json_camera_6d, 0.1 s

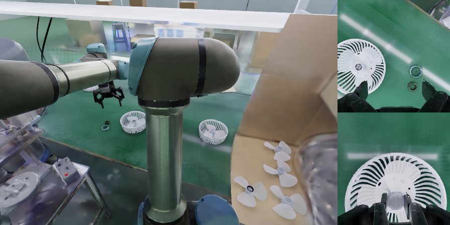R -8 41 984, 0 78 62, -95 -20 25, 30. L -311 -34 903, 1 79 62, -96 17 -20, 87. Camera 700, 0 -78 -62
{"right": {"position": [-0.008, 0.041, 0.984], "rotation": [-0.325, 0.586, -0.742, -0.946, -0.202, 0.255], "gripper": 0.030}, "left": {"position": [-0.311, -0.034, 0.903], "rotation": [0.264, 0.594, -0.760, -0.964, 0.168, -0.204], "gripper": 0.087}}

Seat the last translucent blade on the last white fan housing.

{"right": {"position": [-0.008, 0.048, 0.990], "rotation": [-0.325, 0.586, -0.742, -0.946, -0.202, 0.254], "gripper": 0.000}, "left": {"position": [-0.311, -0.034, 0.902], "rotation": [0.264, 0.594, -0.760, -0.964, 0.169, -0.203], "gripper": 0.087}}
